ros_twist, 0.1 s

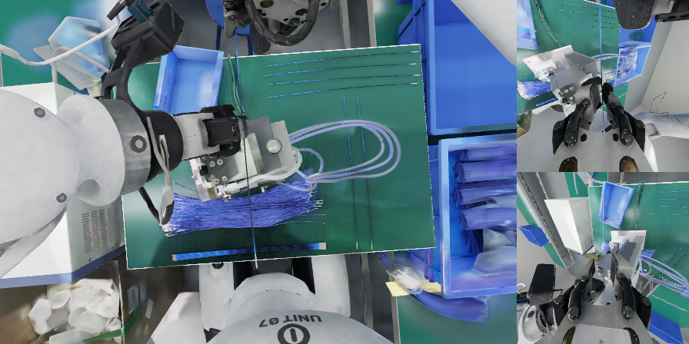R 477 32 391, 0 49 -87, 1 -87 -49, 28. L 365 45 381, 18 -58 -80, 0 -81 59, 1. Camera 310 25 750, 0 0 -100, -8 -100 0

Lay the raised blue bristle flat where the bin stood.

right_twist: {linear: {x: -0.001, y: 0.013, z: -0.023}, angular: {x: 0.00, y: 0.00, z: 0.00}}
right_gripper: {position: 0.029}
left_twist: {linear: {x: 0.000, y: 0.000, z: 0.000}, angular: {x: 0.00, y: 0.00, z: 0.00}}
left_gripper: {position: 0.000}
